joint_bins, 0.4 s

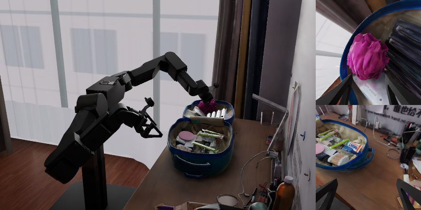R joints -11 69 -25 -122 -88 -1 74, 472 -352 269, 74 40 -54, 48 -88 1, 99. L joints 109 -47 -131 94 85 85 -70, 591 467 134, 12 68 -72, 62 -62 -48, 54. Torso joints 160. Base. Camera 780 -1546 827, -23 91 -34, 97 25 0

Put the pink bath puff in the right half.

128 128 128 128 128 128 128 252 111 124 136 116 128 118 138 254 128 128 128 128
